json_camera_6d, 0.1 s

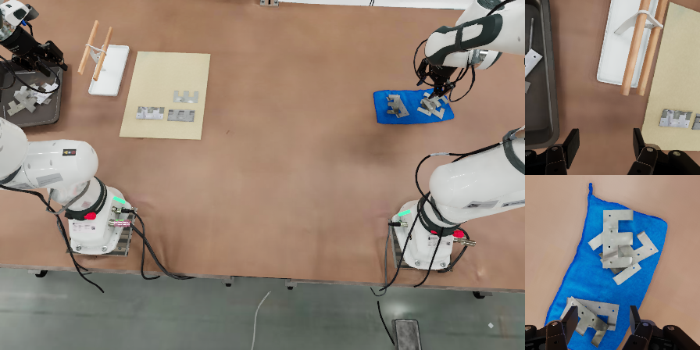R 584 -304 1162, -2 39 92, 45 82 -35, 62. L -676 -342 1063, 24 34 91, 96 -23 -17, 63. Camera 1067, 2 -37 -93
{"right": {"position": [0.584, -0.304, 1.162], "rotation": [0.893, -0.407, 0.192, 0.449, 0.824, -0.345], "gripper": 0.062}, "left": {"position": [-0.676, -0.342, 1.063], "rotation": [-0.156, -0.910, 0.383, 0.958, -0.234, -0.168], "gripper": 0.063}}

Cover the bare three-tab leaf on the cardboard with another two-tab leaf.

{"right": {"position": [0.584, -0.302, 1.156], "rotation": [0.891, -0.413, 0.189, 0.453, 0.829, -0.328], "gripper": 0.063}, "left": {"position": [-0.733, -0.343, 1.082], "rotation": [-0.008, -0.925, 0.380, 0.989, -0.065, -0.136], "gripper": 0.063}}
